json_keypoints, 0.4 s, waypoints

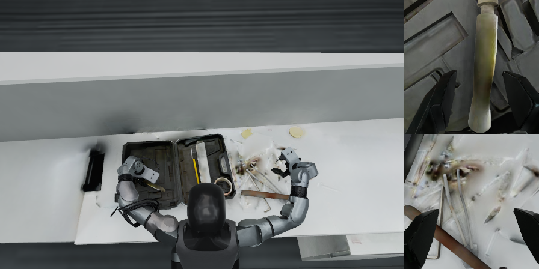R 311 -334 166, 46 30 -84, 50 -87 -4, 82. L 262 278 54, -12 -24 -96, -91 42 1, 49. Camera -117 32 1144, 51 0 -86, 2 -100 2
{"right": {"points": [255.7, -370.5, 266.8, 285.4, -289.9, 168.7, 335.9, -378.2, 164.3]}, "left": {"points": [276.1, 307.2, 169.4, 230.1, 293.0, 54.2, 293.2, 263.9, 53.5]}}

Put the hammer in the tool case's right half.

{"right": {"points": [255.7, -370.5, 266.9, 285.4, -289.9, 168.9, 335.9, -378.2, 164.4]}, "left": {"points": [275.3, 308.0, 158.0, 230.8, 291.9, 42.6, 292.9, 263.9, 42.7]}}
